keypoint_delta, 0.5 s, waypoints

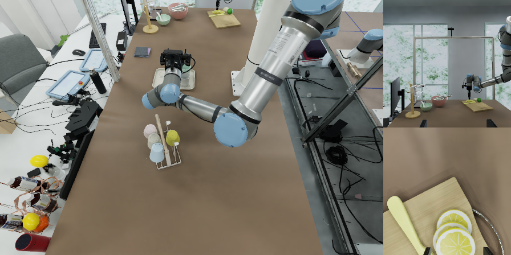R 274 950 2159, 0 100 1, 22 -1 97, 70. L -69 580 868, 5 0 100, 100 0 -5, 83. Camera 1013, 0 82 57, 100 -1 0

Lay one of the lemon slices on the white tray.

R500522500499500495502501503 L500500500496500500505500500
